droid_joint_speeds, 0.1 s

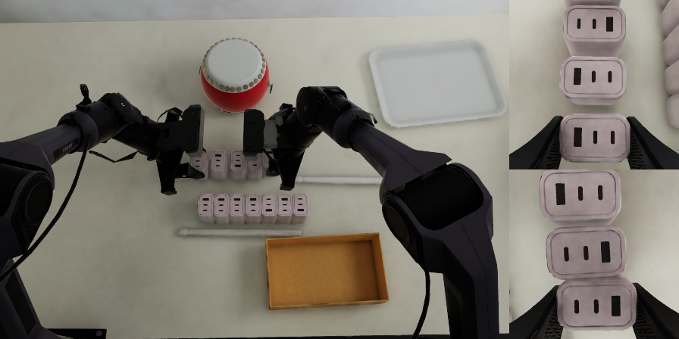R joints 21 130 -91 24 50 -77, 373 -23 40, -1 32 -95, 100 3 0, 43. L joints -13 117 -67 -47 44 112, 359 121 45, 4 -54 -84, -100 -4 -2, 43. Camera 17 -13 858, 38 3 -93, 5 -100 -1

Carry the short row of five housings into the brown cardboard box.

[-0.02, 0.02, -0.09, -0.01, 0.14, -0.15, 0.67, -0.05, -0.09, 0.05, -0.06, -0.11, 0.10, 0.67]
